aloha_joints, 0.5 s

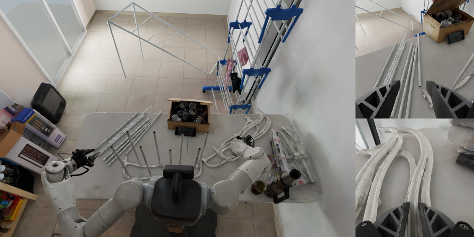R joints -5 -43 -55 -67 150 -28 -30, 531 -526 52, 60 -55 -58, -69 -72 -3, 14. L joints 156 -45 -170 -101 -41 22 -71, 255 507 307, 72 -39 -57, -48 -88 -1, 36. Camera -193 -2 1379, 56 2 -83, 6 -100 1
[2.728, -0.779, -2.971, -1.757, -0.723, 0.387, -1.245, 0.44, -0.080, -0.756, -0.969, -1.174, 2.613, -0.486, -0.521, 0.17]

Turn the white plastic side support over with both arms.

[2.728, -0.779, -2.971, -1.757, -0.723, 0.387, -1.245, 0.43, 0.061, -0.684, -1.013, -1.293, 2.560, -0.456, -0.573, 0.00]
